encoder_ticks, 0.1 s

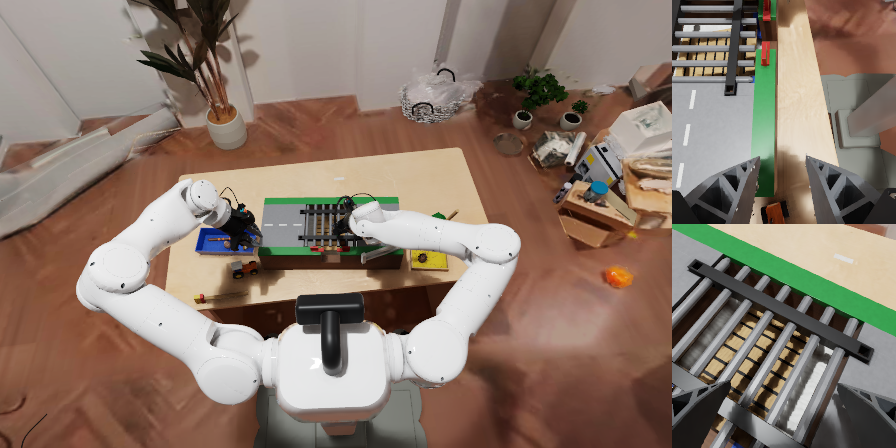R joints 2 -47 -16 -108 122 29 -44, 489 -53 168, 51 25 -82, 45 -89 1, 73. L joints -51 -41 72 -94 -66 -3 -59, 404 218 240, -2 -50 -86, -100 5 0, 28. Camera -173 -20 1273, 52 0 -86, -4 -100 -2
2073,1512,1864,821,3441,2379,1547,73,1468,1580,2871,973,1300,2014,1378,28

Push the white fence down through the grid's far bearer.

2088,1590,1867,804,3327,2470,1698,73,1468,1580,2871,973,1300,2014,1378,28
